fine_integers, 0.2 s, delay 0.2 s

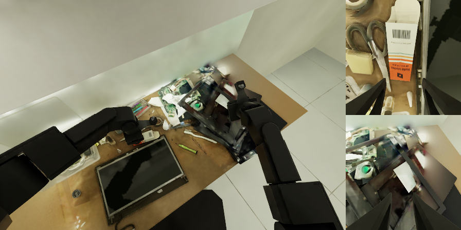R 575 -222 169, 75 5 -66, 21 -96 17, 31. L 474 191 58, -2 2 -100, -93 -37 1, 54. Base. Camera 217 26 694, 50 0 -86, 0 -100 0
57508,-22154,16895,27735,4067,12680,3146,47375,19110,5831,-25941,17612,394,5415,0,0,0

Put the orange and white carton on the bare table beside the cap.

57506,-22158,16876,27735,4066,12680,3194,47334,19416,4590,-25968,17540,493,5584,0,0,-2
